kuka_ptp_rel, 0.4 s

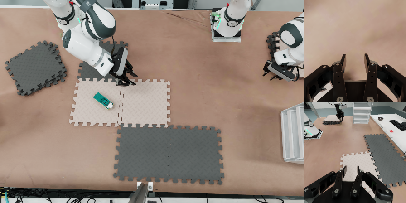R joints -2 16 44 -125 53 162 -91, 476 -62 213, 10 64 -76, 99 -16 0, 42. L joints 18 2 6 -153 -9 155 69, 384 692 91, 3 -5 -100, -59 -81 2, 42. Camera 872 45 1041, -32 -2 -95, -2 100 -1

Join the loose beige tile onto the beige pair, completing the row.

R: PTP_REL {A1 0.00, A2 0.41, A3 0.11, A4 0.29, A5 -0.01, A6 0.10, A7 -0.09}
R: GRIP(42.2)
L: PTP_REL {A1 3.77, A2 -1.13, A3 4.44, A4 -1.58, A5 -1.32, A6 0.41, A7 8.80}
